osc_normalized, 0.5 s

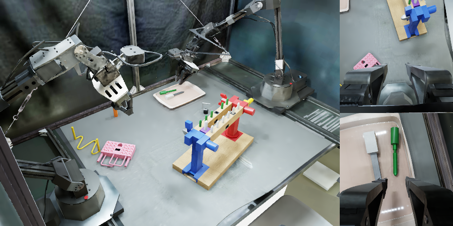R 339 -181 49, 10 48 -87, 98 -20 0, 24. L -11 295 304, -3 -46 -89, -100 9 -1, 29. Camera -573 586 755, 63 -49 -60, -62 -79 0

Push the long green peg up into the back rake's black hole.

[-0.001, 0.062, -0.110, -0.017, -0.006, -0.004, 0.23, 0.000, 0.000, 0.000, 0.000, 0.000, 0.000, 0.08]
